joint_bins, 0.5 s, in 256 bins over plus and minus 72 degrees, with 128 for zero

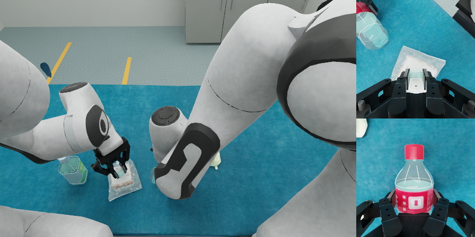R joints 18 6 27 -160 -8 165 109, 252 25 38, -2 0 -100, -98 19 1, 58. L joints -10 -12 4 -169 -16 144 103, 267 197 79, -22 -16 -96, -64 77 2, 23. Camera -86 9 772, 63 -2 -77, -5 -100 -1

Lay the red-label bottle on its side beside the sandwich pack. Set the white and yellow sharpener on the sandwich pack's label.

128 128 128 128 128 128 128 55 129 128 127 128 128 128 128 1
